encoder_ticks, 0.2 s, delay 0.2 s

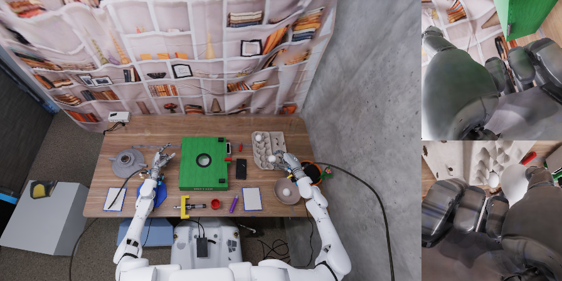R joints -66 -71 -7 -85 9 16 2, 582 -412 147, 33 50 -80, -91 39 -14, 40, tips -52 -139 232, -50 -190 233, -19 -138 132, 1 -142 128, 18 -151 119. L joints 48 28 20 -74 -36 -15 -3, 646 193 146, 37 -93 2, 83 32 -46, 94, tips -91 113 220, -95 225 217, -42 139 132, -21 145 131, -2 149 119. Camera 58 -13 1304, 49 -2 -87, -1 -100 1
1296,1242,1972,1081,2149,2227,2068,40,-52,-139,232,-50,-190,233,-19,-138,132,1,-142,128,18,-151,119,2597,2370,2272,1208,1639,1872,2011,94,-91,113,220,-95,225,217,-42,139,132,-21,145,131,-2,149,119

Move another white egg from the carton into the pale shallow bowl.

1042,1265,2159,1149,2130,2429,2048,32,-52,-139,232,-50,-190,233,-19,-138,131,1,-142,128,18,-151,119,2597,2370,2272,1208,1639,1872,2011,94,-91,113,220,-95,225,217,-42,139,132,-21,145,131,-2,149,119
